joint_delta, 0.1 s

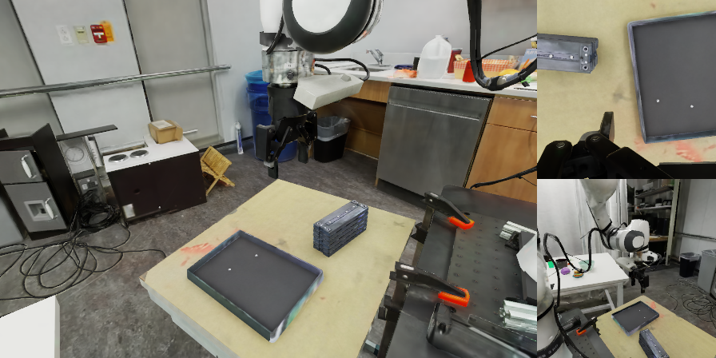R joints -5 3 13 -146 -1 149 18, 449 69 153, 0 1 -100, 15 99 1, 88. Camera 180 489 398, 54 -70 -47, -81 -59 -4

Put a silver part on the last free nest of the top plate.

R526513518555488455544501
